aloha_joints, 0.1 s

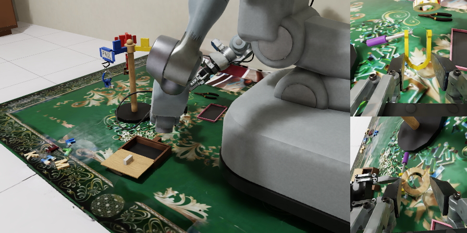R joints -53 38 -35 88 79 -2 -11, 358 -98 116, 45 68 -57, 32 -73 -61, 39. L joints 52 -57 37 -64 -24 -27 16, 344 -21 70, 39 -84 -37, -91 -42 0, 35. Camera -365 993 696, 51 -71 -48, -81 -58 -1
[0.900, -0.998, 0.650, -1.119, -0.427, -0.474, 0.271, 0.34, -0.924, 0.656, -0.604, 1.538, 1.383, -0.030, -0.200, 0.39]

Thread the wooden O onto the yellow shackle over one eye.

[0.900, -0.998, 0.650, -1.119, -0.427, -0.474, 0.271, 0.00, -0.938, 0.656, -0.601, 1.541, 1.398, -0.013, -0.237, 0.00]
